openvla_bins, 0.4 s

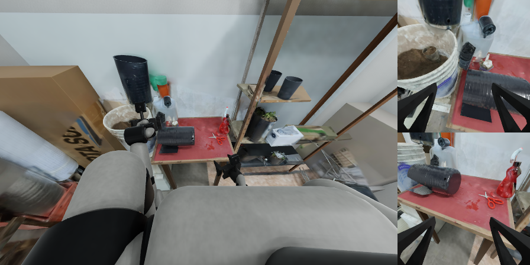R 130 150 622, -42 -49 76, 90 -31 30, 89. L -272 -55 613, -21 -28 94, 97 -17 17, 89. Base. Camera 690, 1 -69 -72

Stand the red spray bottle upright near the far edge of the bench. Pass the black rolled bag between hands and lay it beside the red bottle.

128 128 128 128 128 128 252 128 128 128 128 128 128 253 144 129 127
